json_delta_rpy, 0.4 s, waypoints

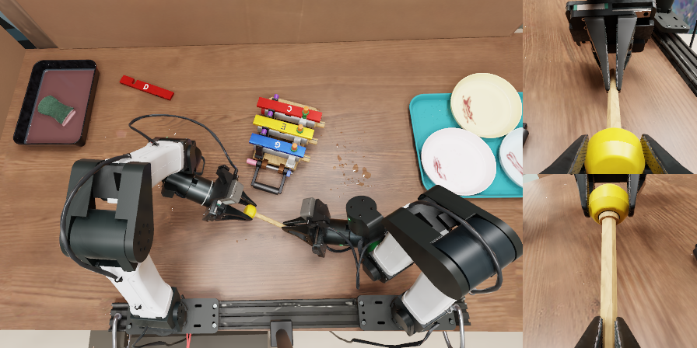R 186 -7 56, 17 93 -34, 94 -26 -22, 9. L 218 81 91, -32 -87 -38, -94 27 18, 32. Camera 63 38 795, 33 2 -95, -2 -100 -3

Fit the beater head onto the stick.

{"right": {"position": {"x": 1.2, "y": -1.5, "z": -1.3}, "rotation": {"roll": -0.2, "pitch": 0.1, "yaw": -0.7}, "grip": 0.00}, "left": {"position": {"x": 0.5, "y": 0.6, "z": -0.4}, "rotation": {"roll": 0.4, "pitch": -0.3, "yaw": -0.1}, "grip": 0.46}}
